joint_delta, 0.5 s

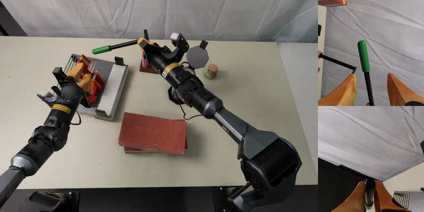R joints 31 101 -71 -9 -18 72, 453 9 322, 82 56 -11, 19 -44 -88, 13. L joints -20 72 -33 -10 -26 -104, 371 191 283, 96 -23 -14, 20 31 93, 39. Camera 0 1 847, 41 -6 -91, -3 -100 5

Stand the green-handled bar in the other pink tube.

R445565319454685423487 L462625329514666449501
